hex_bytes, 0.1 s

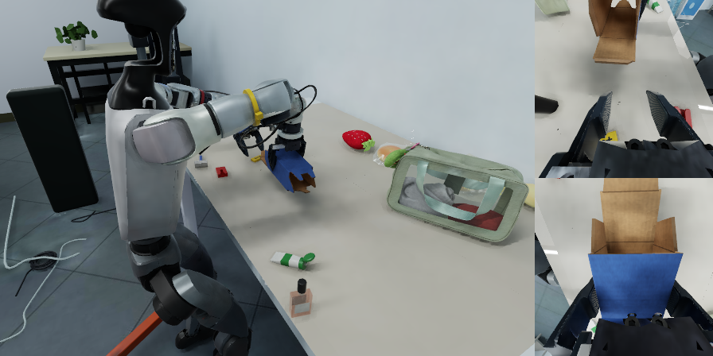R 47 397 752, -9 99 13, 92 3 40, 67. L -39 417 879, 37 59 -72, -88 -2 -47, 47. Camera 483, 0 50 86, 100 0 0

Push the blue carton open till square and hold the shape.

80785E7E881D89B8ABA46800800800800800800718
